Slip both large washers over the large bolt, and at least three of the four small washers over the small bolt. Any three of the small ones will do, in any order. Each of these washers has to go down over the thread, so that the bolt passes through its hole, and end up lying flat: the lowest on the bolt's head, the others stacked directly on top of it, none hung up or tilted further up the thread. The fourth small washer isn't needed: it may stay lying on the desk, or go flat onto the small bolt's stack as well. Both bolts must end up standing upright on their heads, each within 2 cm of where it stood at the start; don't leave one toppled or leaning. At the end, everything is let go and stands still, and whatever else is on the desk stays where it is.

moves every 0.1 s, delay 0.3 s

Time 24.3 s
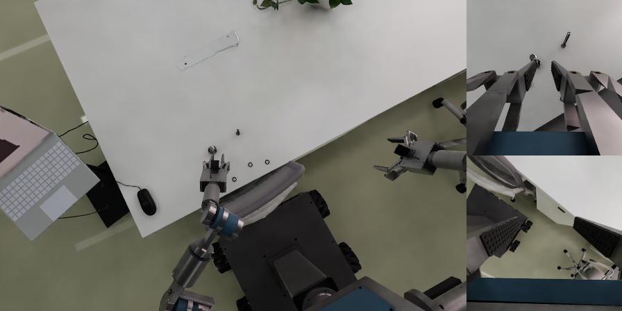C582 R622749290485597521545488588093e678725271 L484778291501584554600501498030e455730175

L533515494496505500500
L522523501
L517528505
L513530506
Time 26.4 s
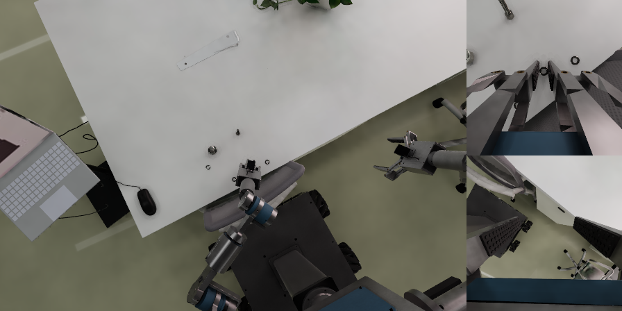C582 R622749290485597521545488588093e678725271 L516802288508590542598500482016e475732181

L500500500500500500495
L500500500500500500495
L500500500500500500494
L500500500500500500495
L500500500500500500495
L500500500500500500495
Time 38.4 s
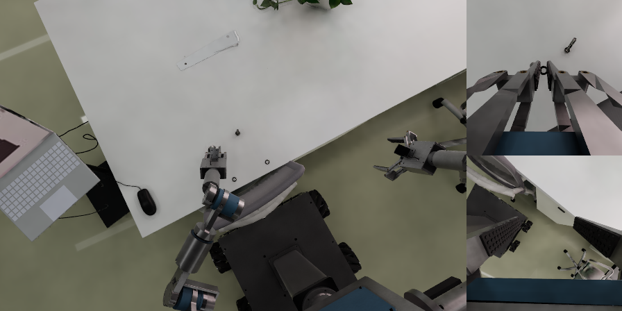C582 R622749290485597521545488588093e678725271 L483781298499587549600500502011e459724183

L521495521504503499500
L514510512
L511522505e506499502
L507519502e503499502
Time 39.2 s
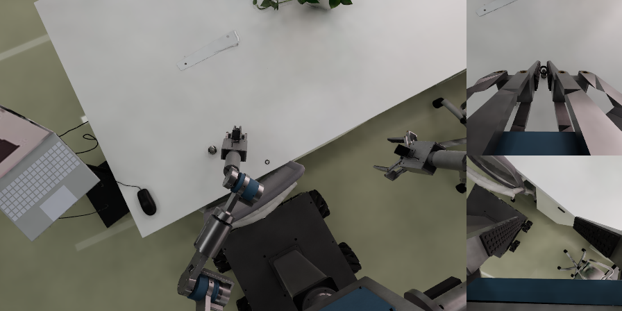C582 R622749290485597521545488588093e678725271 L502781318505581558600500491012e471716193

hold
L500503500
L500506500
L500507501
L501506501
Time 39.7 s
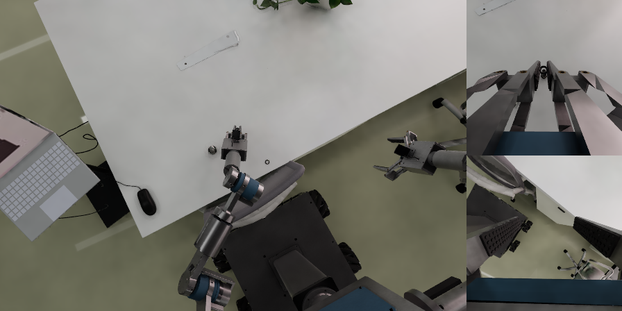C582 R622749290485597521545488588093e678725271 L503781319505581558600500491012e471716193

L501503501
hold
hold
hold
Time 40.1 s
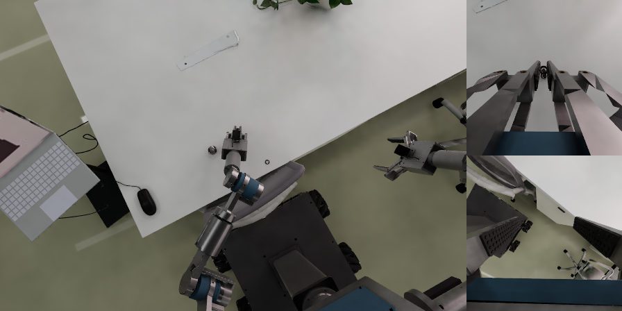C582 R622749290485597521545488588093e678725271 L503784319505581558600500491012e472716192

hold
L500503500
L500505502
L500506502
L500507502
L500504501
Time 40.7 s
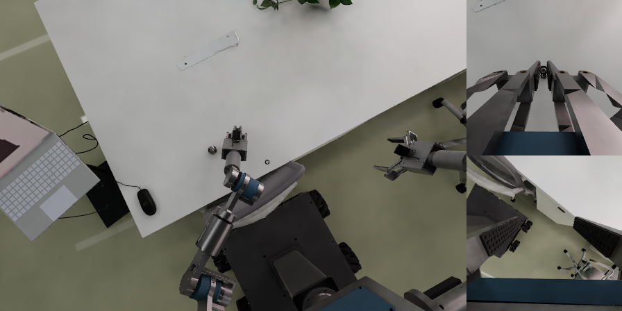C582 R622749290485597521545488588093e678725271 L503785319505581558600499492012e472716193

hold
hold
hold
L500505500
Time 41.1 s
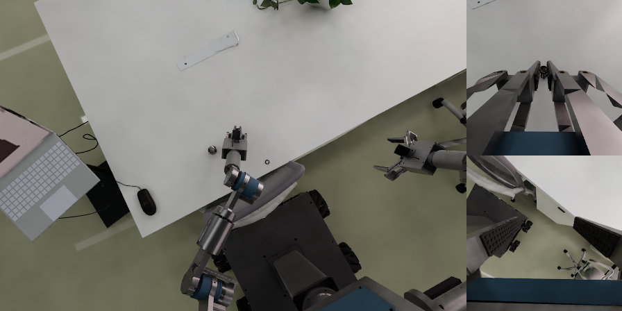C582 R622749290485597521545488588093e678725271 L503787320505581558600499492012e473716193

L501510500
L500518500
L500522500
L500520499
L501516500
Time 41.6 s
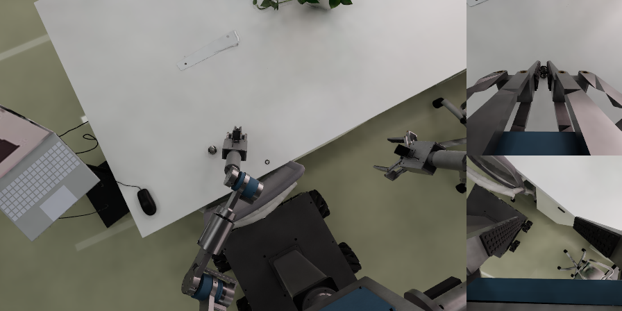C582 R622749290485597521545488588093e678725271 L503789320505581558600499492011e474717193

L501508500500500500523
L501501500500500500523
L500500500500500500516
hold
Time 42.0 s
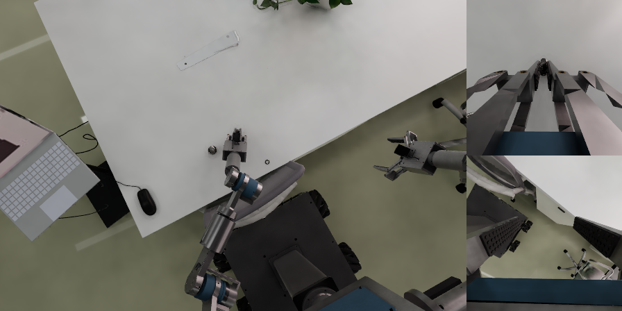C582 R622749290485597521545488588093e678725271 L503797320505581558600499492014e476718192

hold
hold
hold
hold
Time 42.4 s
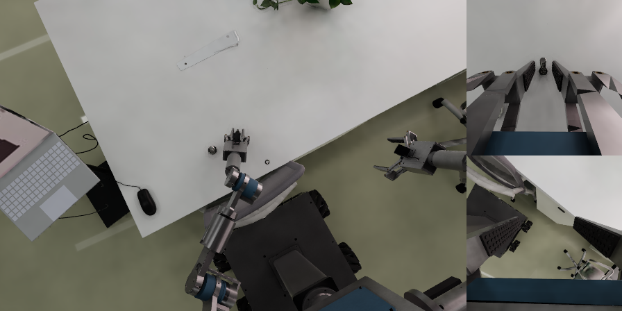C582 R622749290485597521545488588093e678725271 L503798320505581558600499492032e475719192

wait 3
L499495493499500500495
L498491486499501500495
L495489470497502501495
L494488456495502501500
L492493444494503501500
L492497437493504501500
L491499435493504502500e486528468
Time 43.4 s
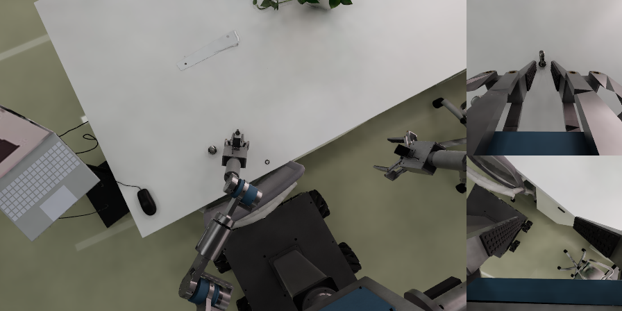C582 R622749290485597521545488588093e678725271 L503792311506582556599500489028e470723187

L491499436493503502500e493528467
L493500447494502501500
L494501459495503501500
L498510480498502500500
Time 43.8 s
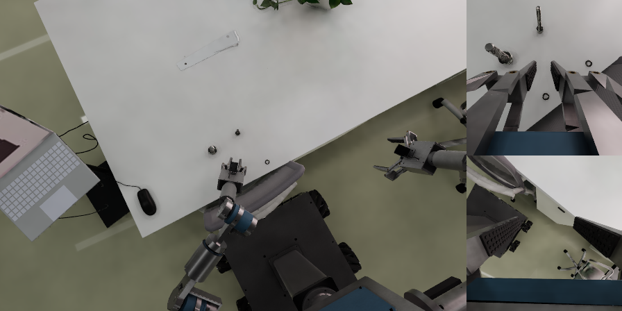C582 R622749290485597521545488588093e678725271 L501790285508588547599500484027e461732176

L500520495e513514488
L501518501e518513492
L503513502
L501506502
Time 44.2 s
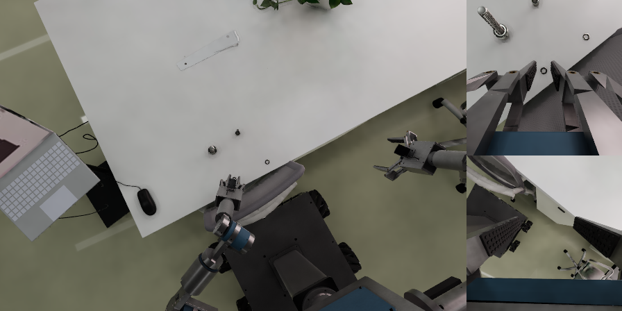C582 R622749290485597521545488588093e678725271 L499793271508590543598500481027e458737168

hold
hold
hold
L500505500500500500495
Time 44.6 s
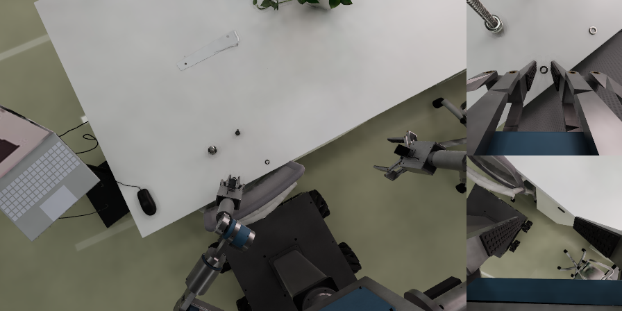C582 R622749290485597521545488588093e678725271 L499797272508590542598500481027e462741166

L501511500500500500495
L501511501500500500492
L501509502500500500492
L500505501500500500494e508504498
Le507504498
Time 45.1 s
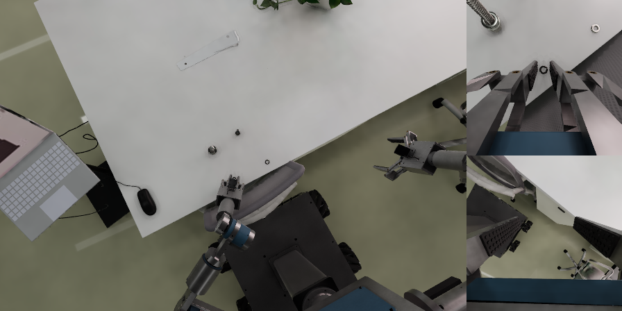C582 R622749290485597521545488588093e678725271 L500800272508590542598500481022e463741165

hold
hold
hold
hold
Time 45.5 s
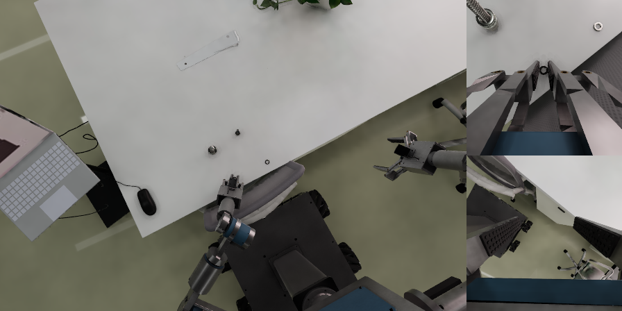C582 R622749290485597521545488588093e678725271 L500802273509590543598500481015e465742165

L500501500
L500501500500500500495
L500500500500500500495
L500500500500500500494
L500500500500500500495
L500500500500500500495
L500500500500500500495
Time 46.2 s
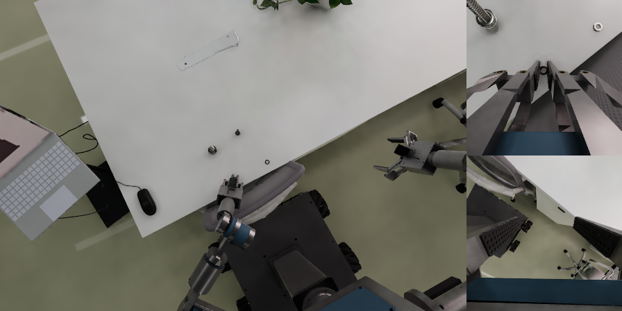C582 R622749290485597521545488588093e678725271 L500802273509590543598500481012e465742165

L500500500500500500506
hold
hold
hold
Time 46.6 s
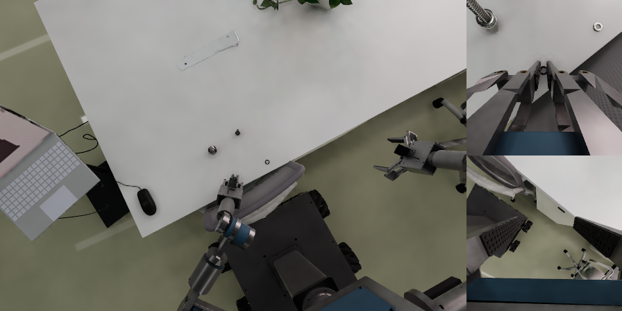C582 R622749290485597521545488588093e678725271 L500802273509590543598500481011e465742165

hold
L500492500
L500484501
L501470510
L501458518
L502459533504498499500
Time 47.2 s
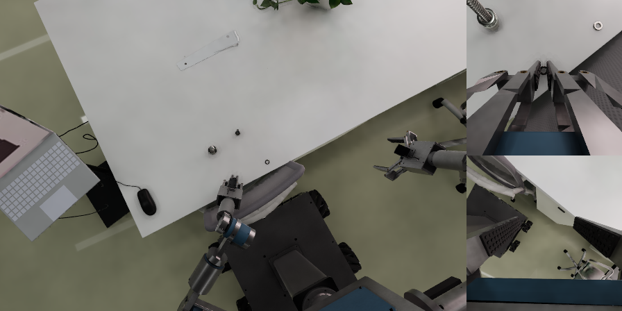C582 R622749290485597521545488588093e678725271 L500800272508590542598500481011e465742166

L501466545507496499500
L502473554507496499500
L502476560507496499500
L503478560507496499500e503465531
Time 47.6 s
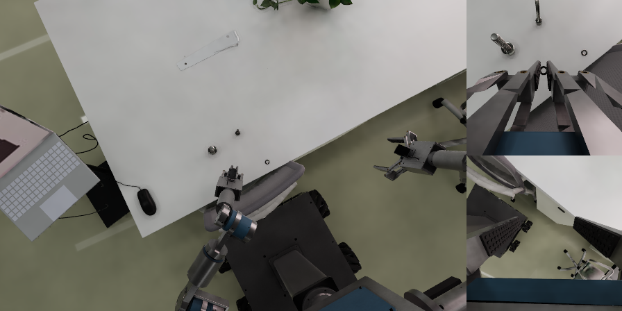C582 R622749290485597521545488588093e678725271 L500785282508589545599500483011e466734175

L503479557507496499500e501462530
L501486543505498499500
L504493530504499499500
L506509516
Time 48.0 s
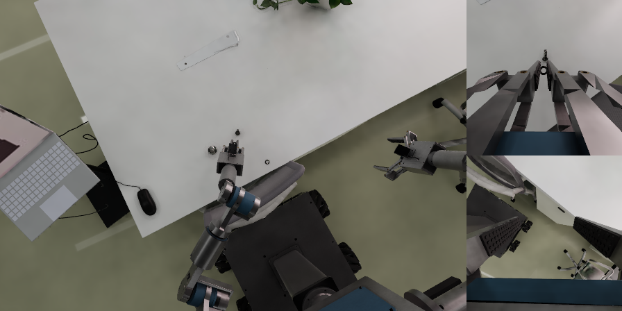C582 R622749290485597521545488588093e678725271 L499777307506584555599500490011e469724187

L510521507e504496503
L507519502e500496503
L504511501
L501505501
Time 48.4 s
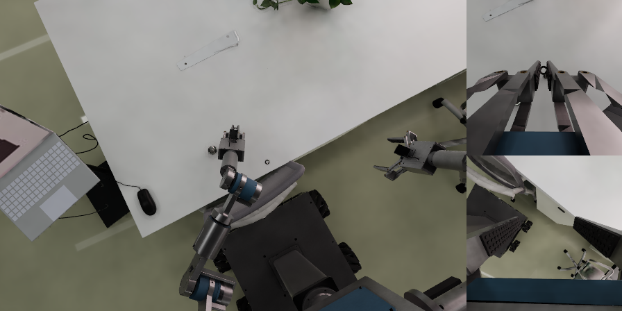C582 R622749290485597521545488588093e678725271 L501777318505581559600500491011e472717192

hold
hold
hold
L501502501
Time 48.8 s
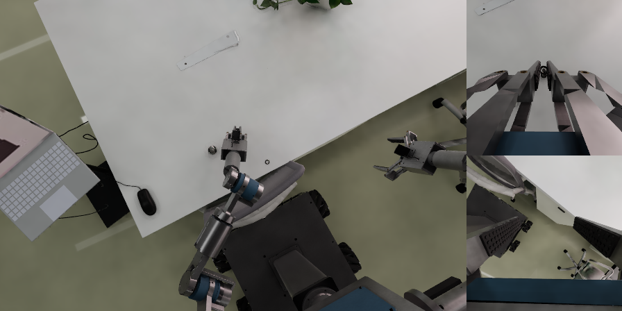C582 R622749290485597521545488588093e678725271 L503781318505581558600500491011e472717192

L502506502
L501506502
L500505502
L500503501
hold
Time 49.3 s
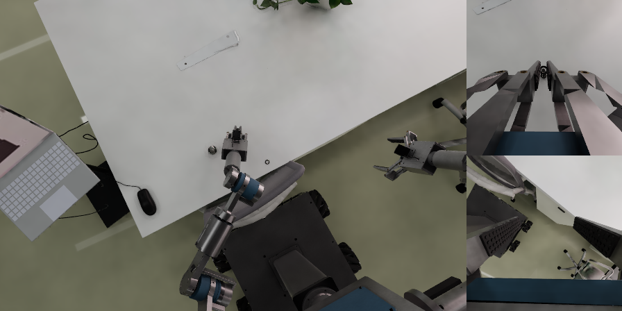C582 R622749290485597521545488588093e678725271 L503783319505581558600500491011e472717192

hold
hold
L500503501
L500505501
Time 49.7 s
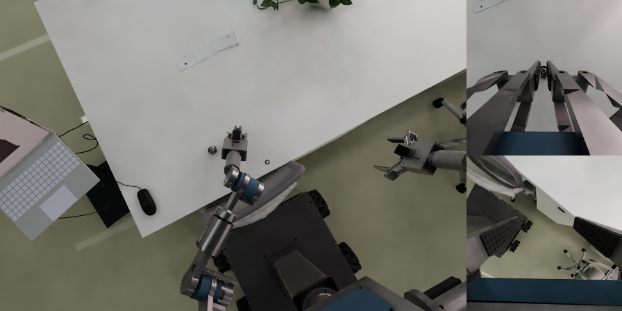C582 R622749290485597521545488588093e678725271 L503784319505581558600500491011e473717192

L500506502
L499506503
L499503502
hold
hold
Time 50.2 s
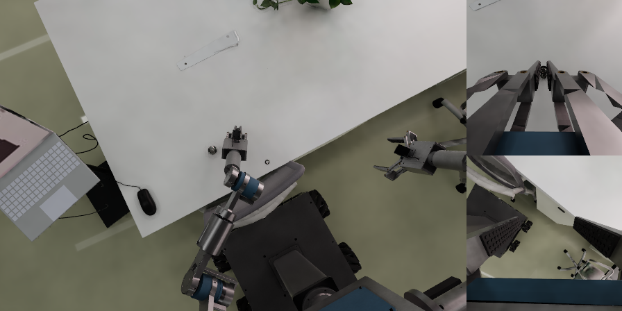C582 R622749290485597521545488588093e678725271 L503786320506581559600499491011e473717193

hold
L501506499
L502512498
L501518498
L500522499
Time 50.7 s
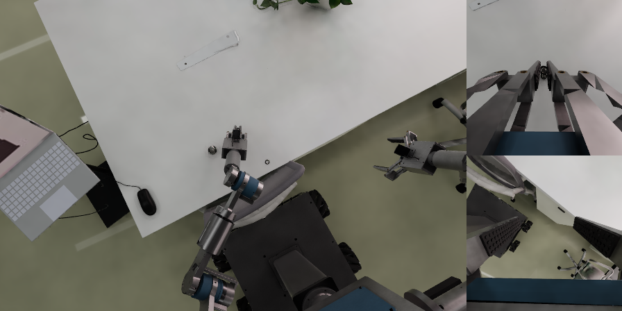C582 R622749290485597521545488588093e678725271 L503787320505581559600500491011e474717193

L500519499
L501514499
L500507500500500500523
L500503500500500500523
